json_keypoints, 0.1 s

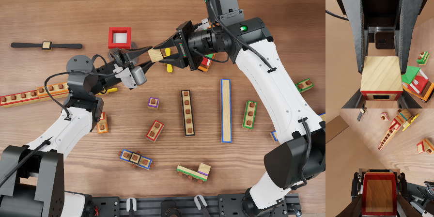R 374 12 279, 10 84 -53, -66 -34 -67, 31. L 381 41 257, 46 -89 0, -66 -34 -67, 31. Camera 27 25 885, 31 -2 -95, -3 -100 1
{"right": {"points": [362.1, -89.2, 342.9, 390.4, 20.6, 296.2, 357.0, 3.2, 262.4]}, "left": {"points": [325.5, 147.3, 256.9, 364.0, 32.0, 240.6, 397.4, 49.5, 274.4]}}

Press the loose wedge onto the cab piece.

{"right": {"points": [360.8, -88.0, 342.7, 379.0, 16.6, 285.8, 365.9, 9.7, 272.4]}, "left": {"points": [325.5, 147.3, 256.9, 357.8, 28.7, 234.2, 403.7, 52.8, 280.7]}}
